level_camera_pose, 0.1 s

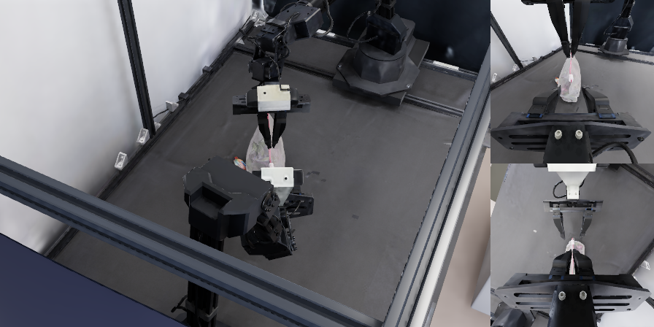R 44 800 771, 1 94 -34, -100 1 -2, 0. L 46 872 736, -2 26 97, 100 0 2, 47. Camera 982, -1 74 67, 100 1 0
R511700443501594466400501498000 L511718434498526597600500502047

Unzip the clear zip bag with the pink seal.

R511701443502594466400501498000 L511719437497527596600500503046
